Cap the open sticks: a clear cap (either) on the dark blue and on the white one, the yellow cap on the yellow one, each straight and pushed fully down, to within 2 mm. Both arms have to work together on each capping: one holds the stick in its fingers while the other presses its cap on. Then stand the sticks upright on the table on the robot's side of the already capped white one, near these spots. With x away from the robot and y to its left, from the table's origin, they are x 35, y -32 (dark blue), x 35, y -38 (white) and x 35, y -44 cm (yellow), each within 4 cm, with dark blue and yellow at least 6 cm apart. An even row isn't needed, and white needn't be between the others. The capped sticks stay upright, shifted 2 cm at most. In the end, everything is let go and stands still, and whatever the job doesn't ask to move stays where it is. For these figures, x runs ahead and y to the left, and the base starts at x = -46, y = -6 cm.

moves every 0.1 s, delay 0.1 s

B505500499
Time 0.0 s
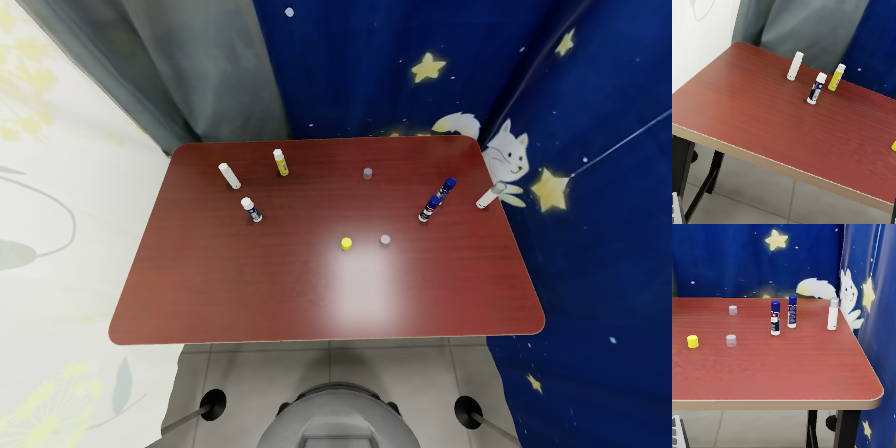C564 R563582176500539592600496502120e544541013 L431588172499540591594469515119e451541011 E500530

B510500500
B515501500
B519501500
B521501500
B522501500
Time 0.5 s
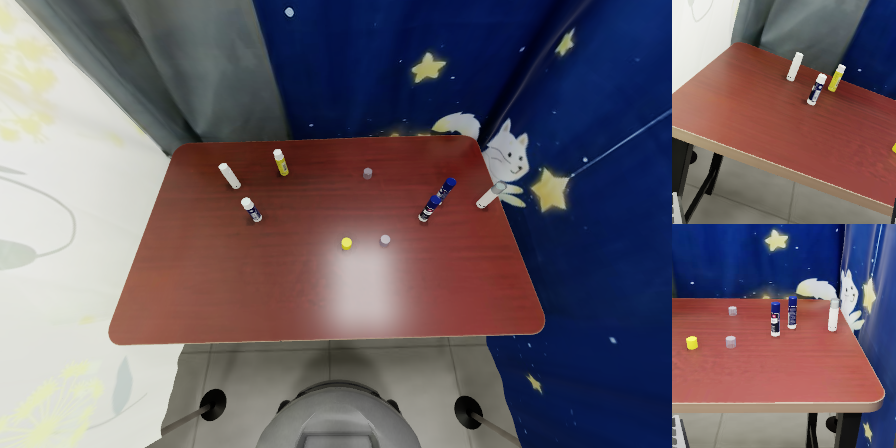C564 R563582179500539592600496502120e543541016 L431588175499540591594469515119e451541014 E500530

B523501500
B523502500
B523502500
B523502500
B523502500
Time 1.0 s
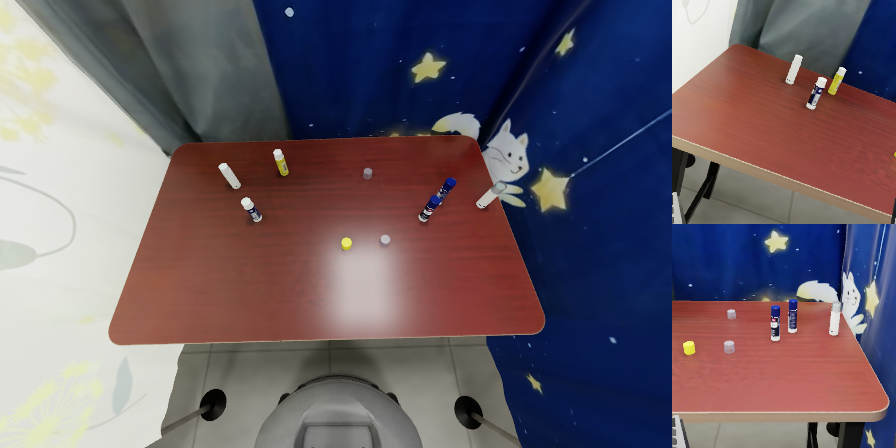C564 R563582185500539592600496502120e543541022 L431588181499540592594469515119e450541020 E500530

B523502500
B522502500
B522503500
B522503500
B522503500
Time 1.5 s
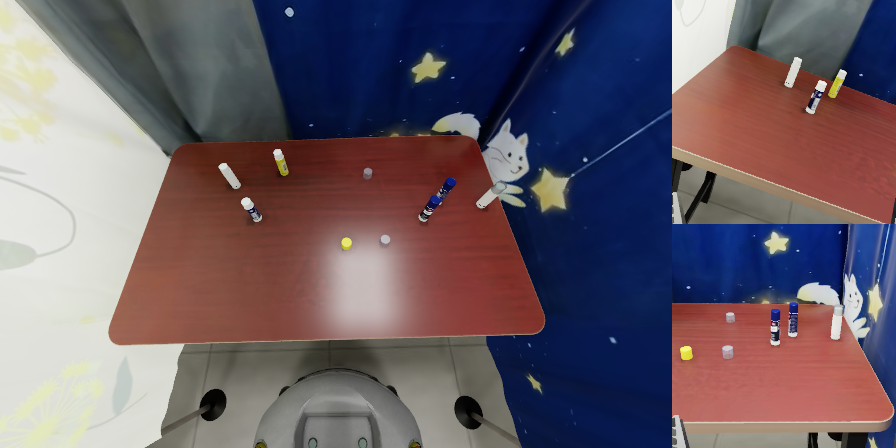C564 R563582192500539592600496502120e543541029 L431588187499540592594469515119e450541027 E500530

B523503500
B523502500
B523502500
B523502500
B523503500
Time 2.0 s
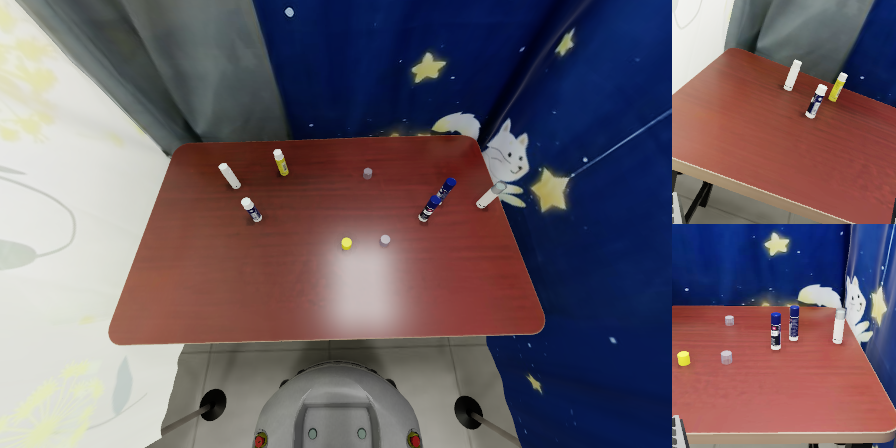C564 R562582198500539592600496502120e543541035 L430588194499540592594469515119e450541033 E500530

B523503500
B522503500
B522503500
B522502500
B523502500
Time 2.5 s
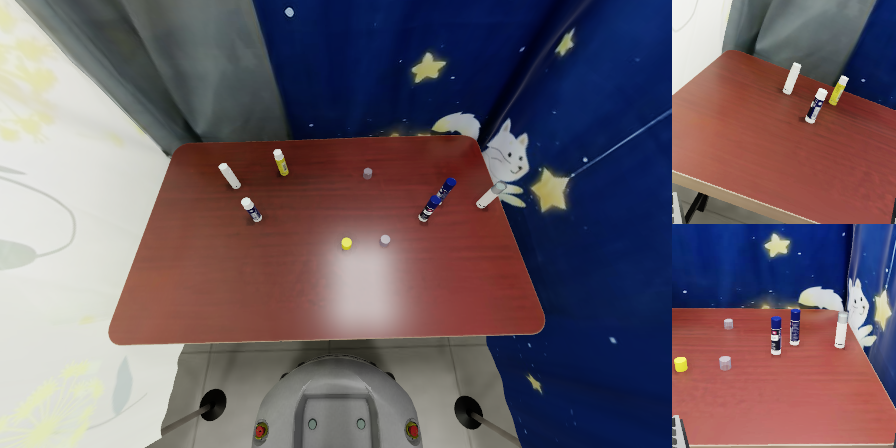C564 R562582204500539592600496502120e542541041 L430588200499540592594469515119e449541039 E500530

B523502500
B523502500
B523503500
B523503500
B522503500
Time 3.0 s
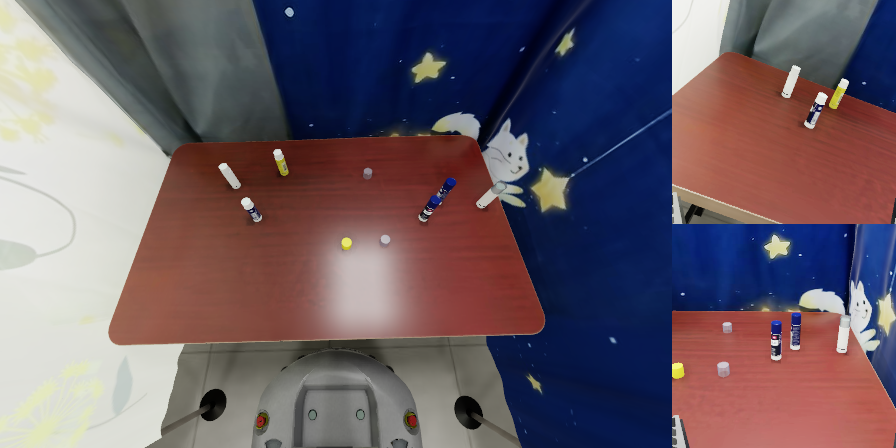C564 R562582210500539592600496502120e542541047 L429588206499540592594469515119e449541046 E500530

B522503500
B522502500
B523502500
B523502500
B523502500
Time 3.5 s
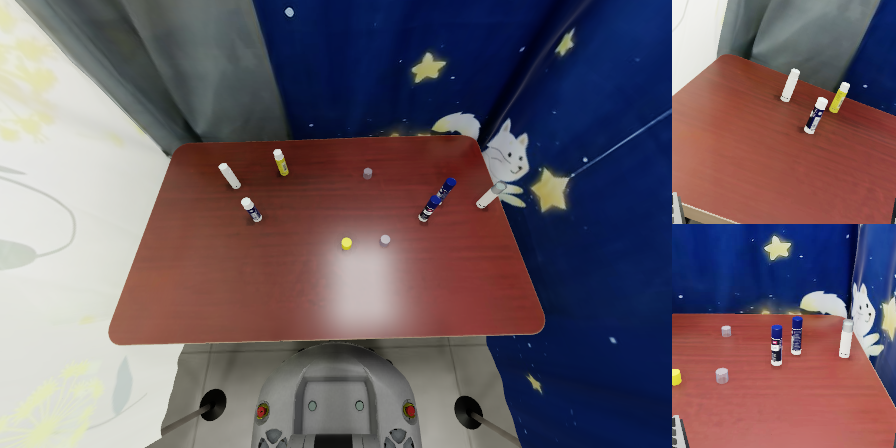C564 R561582217500539592600496502120e541541054 L429588212499540592594469515119e448541052 E500530

B523503500
B523503500
B523503500
B523503500
B522502500
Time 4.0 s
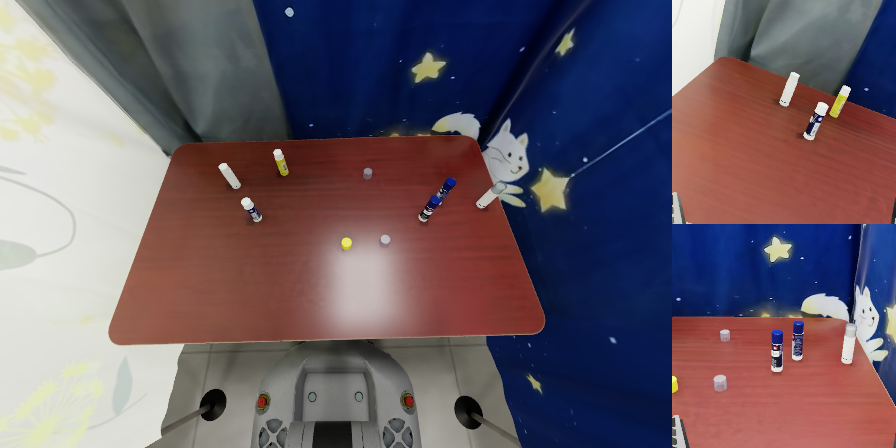C564 R561582223500539592600496502120e541541060 L429588219499540592594469515119e448541058 E500530

B522502500
B522502500
B522503500
B523503500
B523503500
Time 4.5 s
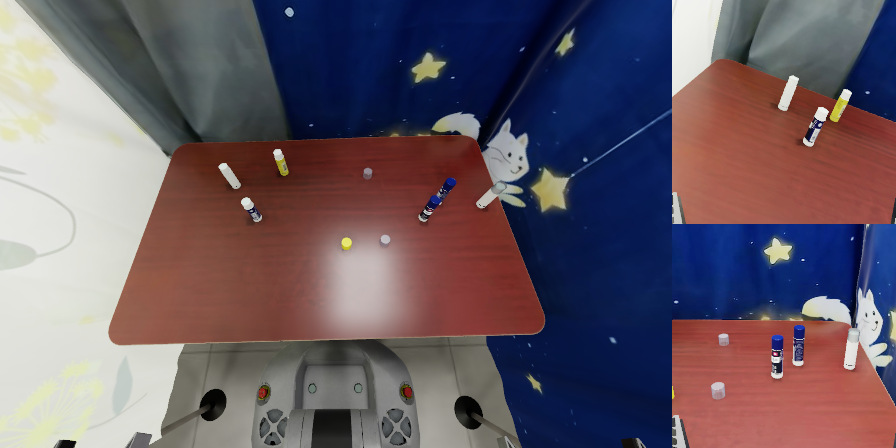C564 R560582229500539592600496502120e541541066 L428588225499540592594469515119e448541064 E500530

B523503500
B523502500
B523502500
B523502500
B523502500
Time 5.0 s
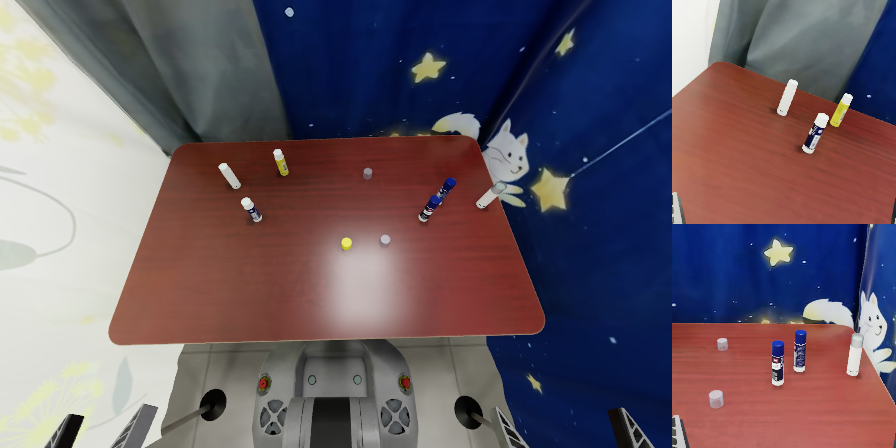C564 R560582236500539592600496502120e540541073 L428588231499540592594469515119e447541071 E500530

B522503500
B522503500
B522503500
B522503500
B523502500
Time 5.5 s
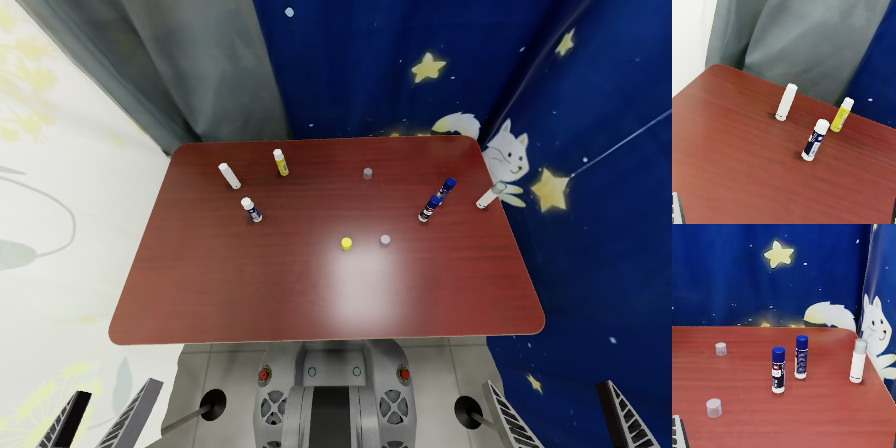C564 R560582242500539592600496502120e540541079 L427588238499540592594469515119e447541077 E500530

B523502500
B523502500
B523502500
B523503500
B523503500
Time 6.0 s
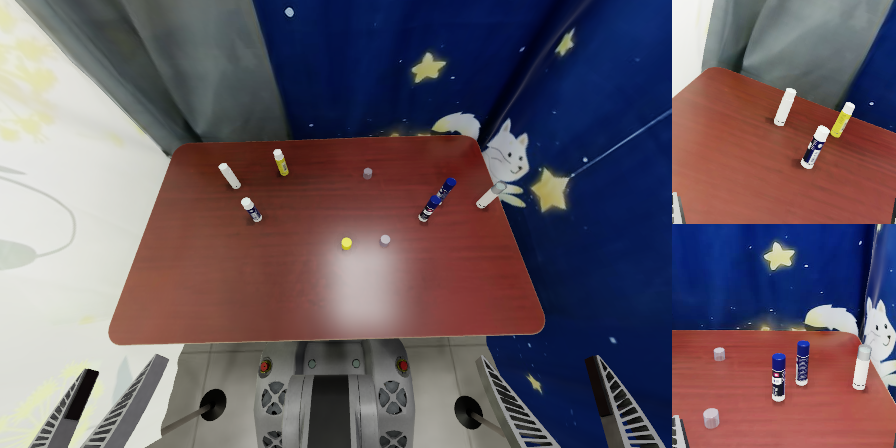C564 R559582248500539592600496502120e539541085 L427588244499540592594469515119e447541083 E500530

B523503500
B522503500
B522502500
B522502500
B522502500
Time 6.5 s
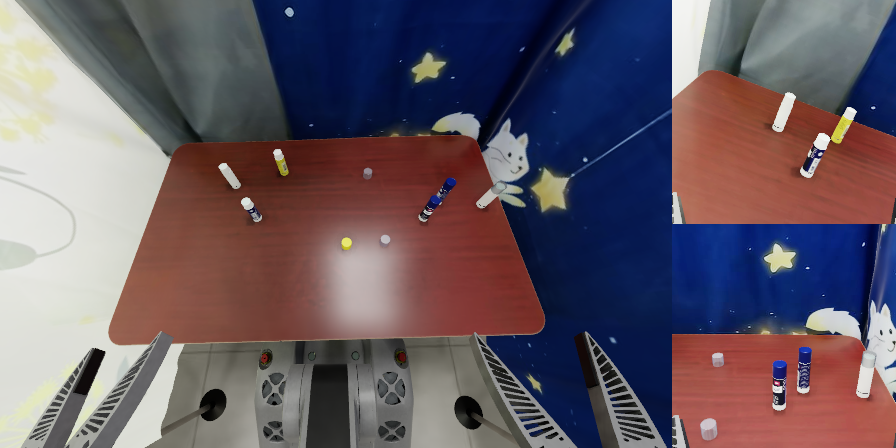C564 R559582254500539592600496502120e539541091 L427588250499540592594469515119e446541090 E500530

B523502500
B523503500
B523503500
B523503500
B523503500
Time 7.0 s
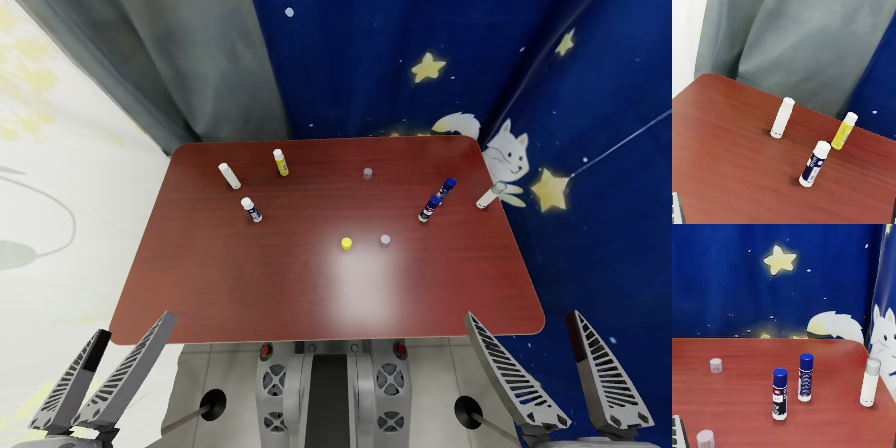C564 R558582261500539592600496502120e539541098 L426588257499540592594469515119e446541096 E500530

B523502500
B522502500
B522502500
B522503500
B522503500
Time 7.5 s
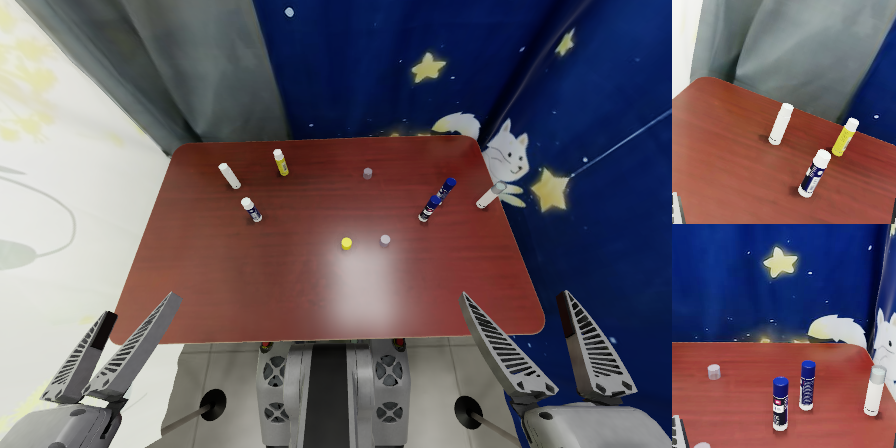C564 R558582267500539592600496502120e538541104 L426588263499540592594469515119e445541102 E500530

B523503500
B523503500
B523502500
B523502500
B523502500
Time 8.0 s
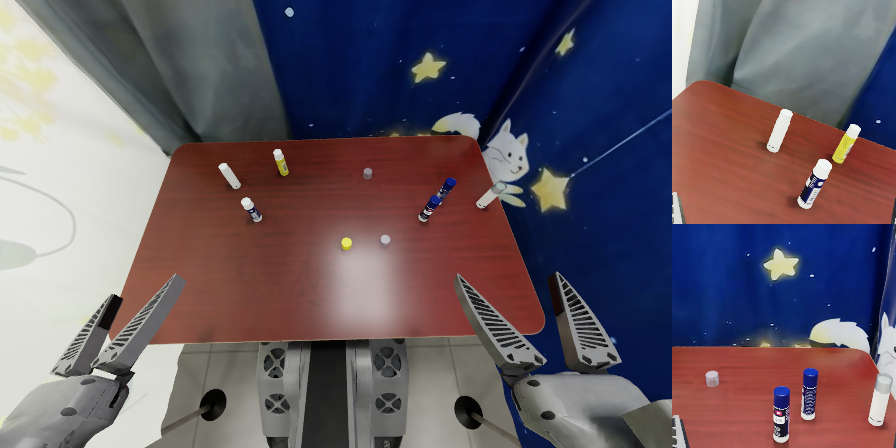C564 R558582273500539592600496502120e538541110 L426588269499540592594469515119e445541108 E500530

B518502500
B513502500
B508502500
hold
hold
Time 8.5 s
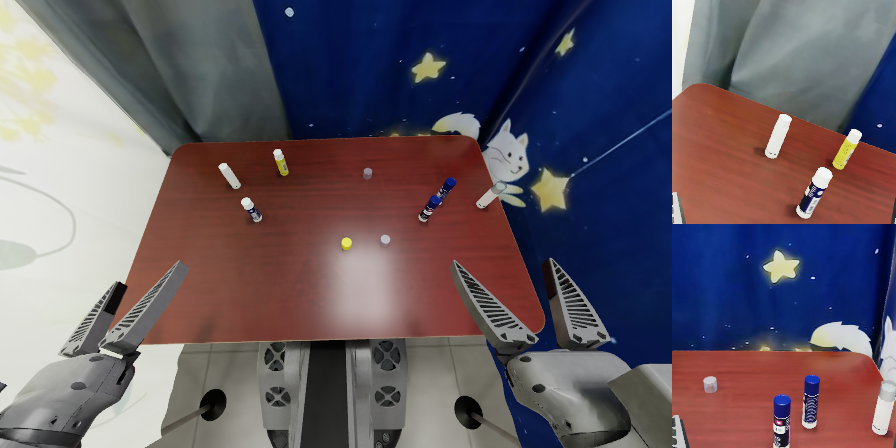C564 R557582277500539592600496502120e538541114 L425588273499540592594469515119e444542112 E500530

hold
hold
R494510504499498500460 L503509508501503502460
R488521508498496500460 L505519515503506505460
R483527511498494500460 L507523521504508507460e459524512
R481529512498494500477 L508524524505509507476e454524515
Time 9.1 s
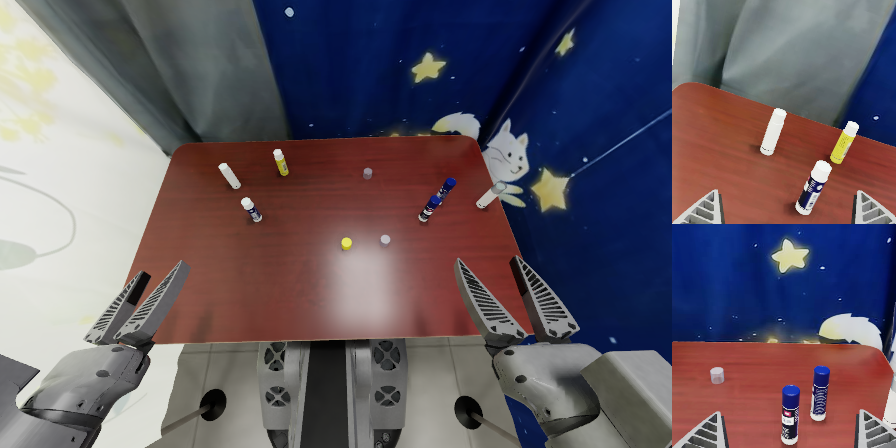C564 R554589279496541591600496506065e540546117 L428595277503538592596473508065e439547116 E500530

R483526511498495500487 L506522522504508507486
R483526512498494500500 L506522522504508507500
R482528513498494501500 L507523524505509507500
R483526512498494500500 L506521522505508507500
R483526512498494500500 L506521523505508507500
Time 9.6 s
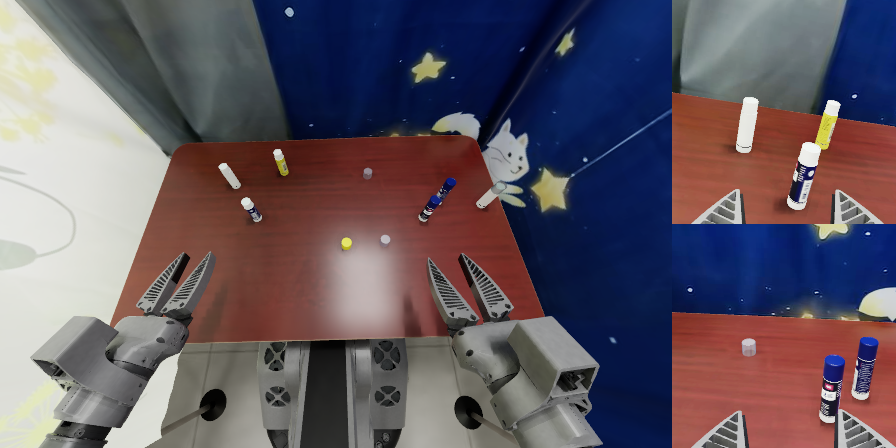C564 R545604284487544589599498516051e545555123 L431608287513533594598485492050e424558125 E500530

R482528512498494500500 L508523524505509507500
R484526512498495500500 L507521523504508506500
R485524512498495500500 L507519522504508506500
R486523511498495500500 L507518520504508506500
R488520509499495500500 L505515518504506505500
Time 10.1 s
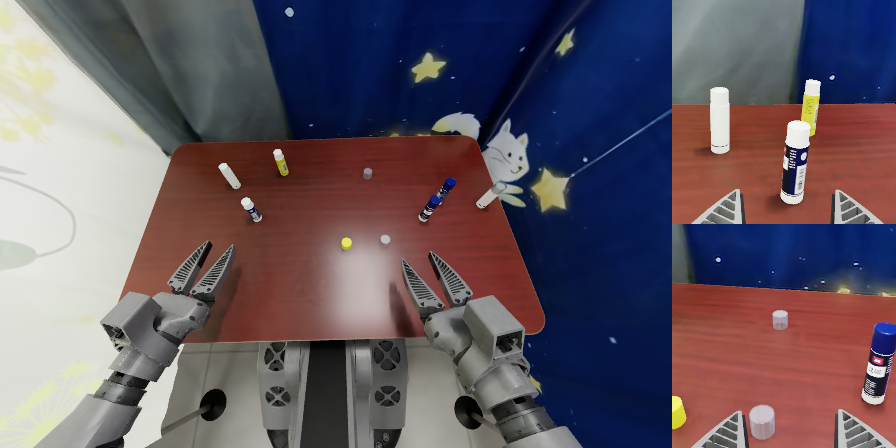C564 R537617289479548585597499524051e548563130 L434621297523529593597496478050e417567136 E500530

R490515508499496500500 L504511515503505504500
R492508507 L503506510502504502500
R493507505 L503505509
R494508504 L502506509
R496505505 L503505508
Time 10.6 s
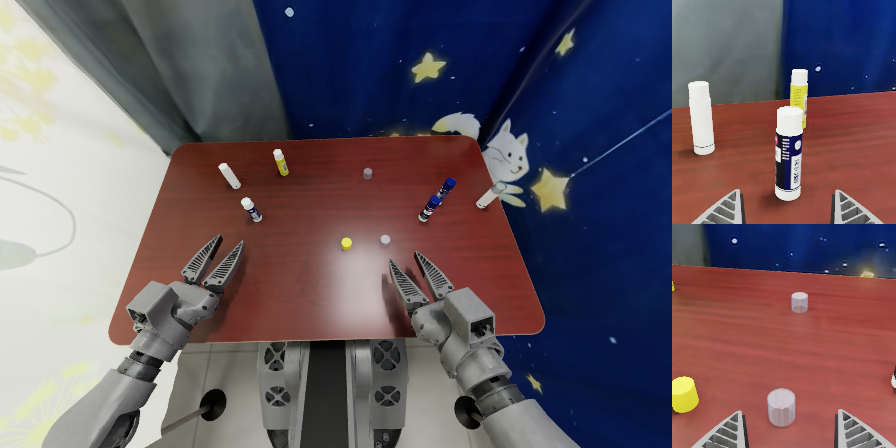C564 R533624291476549584596500528051e549567134 L436626301526527592596499473050e414570143 E500530

R497504505 L502503506
R497503505 L501502506501500501500
R497502504 L500502506
R497502504 L500502506
R497503504 L500502505
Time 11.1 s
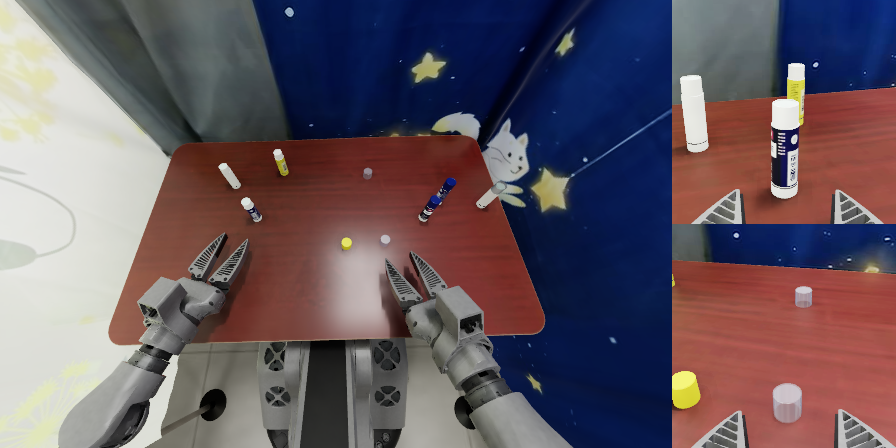C564 R532626292476549584596500528051e549568135 L437628303527527592596500472050e414572145 E500530

R498502504 L499502505
R499500504 L498501504
R499498503 L498499503
R499498502 L498498503
R500498502 L498498503
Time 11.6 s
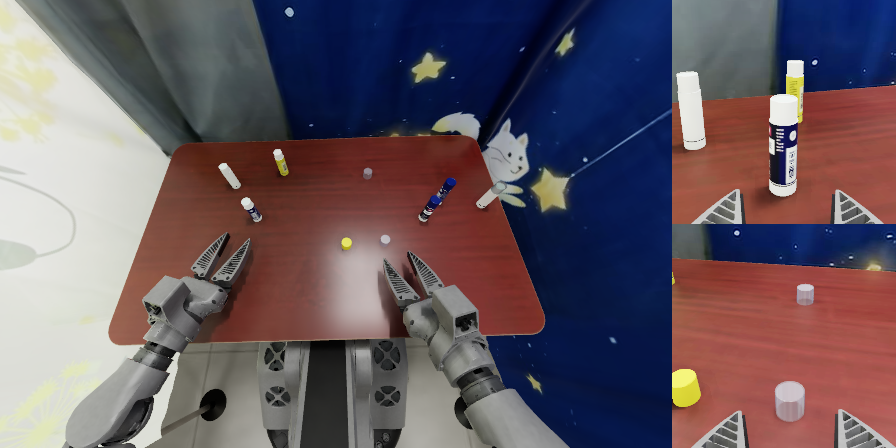C564 R532627292476549584596500528051e548568136 L437629304527527592596500472050e414573146 E500530

R500498502 L498498503
R500498502 L497499502
L498499502
L499499501
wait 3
R497506511500499500500 L504502515
R494512522 L508503529500501501500
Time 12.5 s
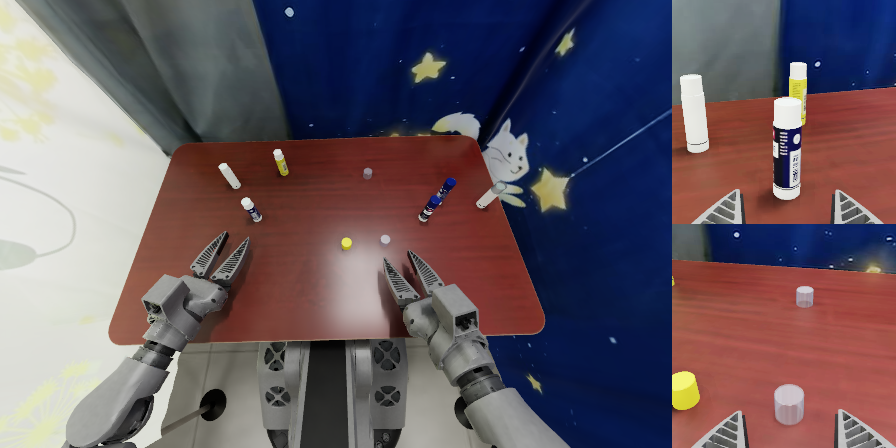C564 R531627294476548584596500528051e548569138 L437629306527527593596501472050e415574148 E500530

R493515524 L508503533
R496510516 L504501523
R498509513 L503502518
R497510512 L503504517
R497510512 L503503517
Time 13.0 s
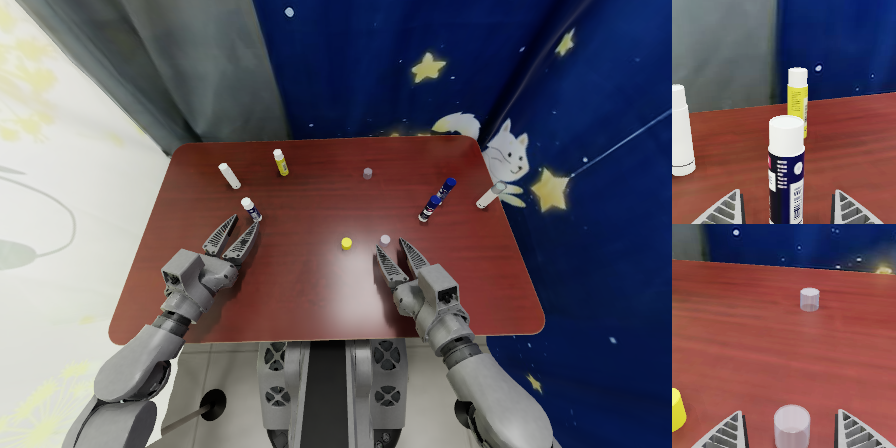C564 R528631303475548584596499529051e547575146 L440629318527527593596501472050e415578158 E500530

R498509510 L503502514
R499508507 L503503511
R499506505 L502503509
R499505504 L501503507
R500506503 L501503506
